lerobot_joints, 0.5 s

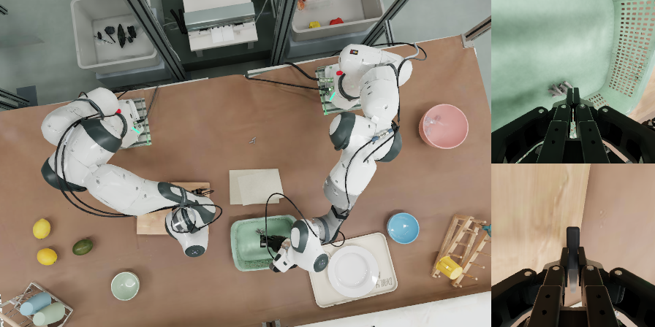R joints 28 26 5 -118 17 113 113, 334 -218 65, -57 0 -82, -82 2 57, 12. L joints -26 52 -8 -78 -34 130 -1, 581 27 61, -18 -50 -85, -9 -85 52, 4. Camera 344 -4 1380, -7 1 -100, 18 98 0
{"right_j1.pos": 28.3, "right_j2.pos": 25.6, "right_j3.pos": 5.1, "right_j4.pos": -117.7, "right_j5.pos": 17.0, "right_j6.pos": 112.5, "right_j7.pos": 113.2, "right_grip.pos": 14, "left_j1.pos": -26.0, "left_j2.pos": 51.8, "left_j3.pos": -8.3, "left_j4.pos": -78.0, "left_j5.pos": -33.6, "left_j6.pos": 130.1, "left_j7.pos": -1.4, "left_grip.pos": 5}

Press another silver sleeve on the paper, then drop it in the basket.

{"right_j1.pos": 28.3, "right_j2.pos": 26.2, "right_j3.pos": 5.1, "right_j4.pos": -116.8, "right_j5.pos": 17.0, "right_j6.pos": 112.2, "right_j7.pos": 113.5, "right_grip.pos": 0, "left_j1.pos": -17.5, "left_j2.pos": 52.7, "left_j3.pos": -19.9, "left_j4.pos": -77.3, "left_j5.pos": -21.1, "left_j6.pos": 131.0, "left_j7.pos": 62.8, "left_grip.pos": 22}
